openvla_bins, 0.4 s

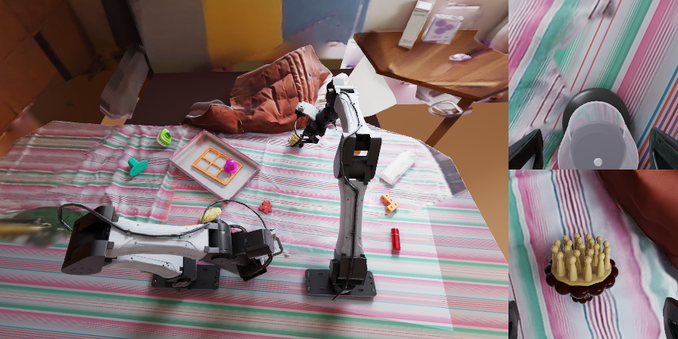R 200 -146 1004, -45 33 83, 38 -77 51, 94. L 5 265 771, 34 41 84, 35 78 -52, 70. Camera 842, -2 -56 -83

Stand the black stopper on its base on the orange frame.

127 127 128 129 127 128 245 128 128 128 127 128 128 65
